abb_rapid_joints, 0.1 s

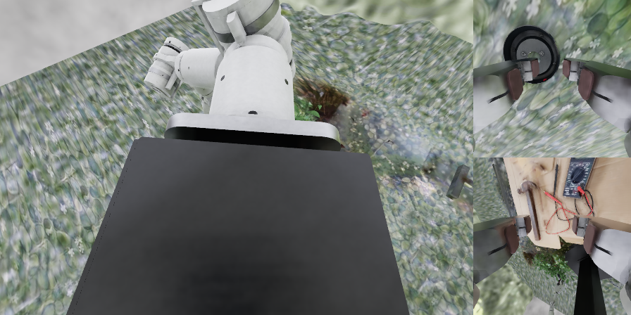R joints 68 75 85 87 10 53 31, 538 -311 868, 32 27 -91, -70 -58 -42, 101. L joints -26 -61 81 -71 -77 21 57, -209 755 88, 0 0 -100, -9 -100 0, 61. Torso joints 20. Base. Head 95 62. Camera -4 64 1229, -4 47 -88, 100 9 0
T_ROB_R: MoveAbsJ [67.5,74.9,84.7,86.9,9.6,53.4,31.2], vmax, fine, tool0;
T_ROB_R: g_MoveTo 101.0;
T_ROB_L: MoveAbsJ [-25.7,-61.3,80.8,-71.1,-77.1,21.2,57.0], vmax, fine, tool0;
T_ROB_L: g_MoveTo 61.0;
Set_torso [20.2];
Set_base [0.0,0.0,0.0];
Set_head [95.0,61.9];

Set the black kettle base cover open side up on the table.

T_ROB_R: g_MoveTo 100.5;
T_ROB_L: MoveAbsJ [-26.3,-61.2,80.8,-70.4,-77.5,21.2,57.7], vmax, fine, tool0;
T_ROB_L: g_MoveTo 68.8;
Set_head [94.9,61.9];
